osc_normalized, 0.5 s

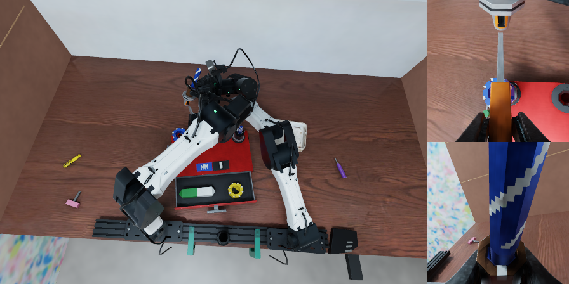R 453 146 251, -27 95 13, 91 30 -28, 28. L 328 122 253, 49 44 -75, 22 -90 -38, 14. Camera -15 52 931, 38 1 -92, 7 -100 1

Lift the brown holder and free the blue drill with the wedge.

[-0.052, 0.021, 0.053, -0.086, -0.021, -0.251, 1.00, -0.185, 0.033, -0.218, -0.100, -0.155, -0.110, 1.00]
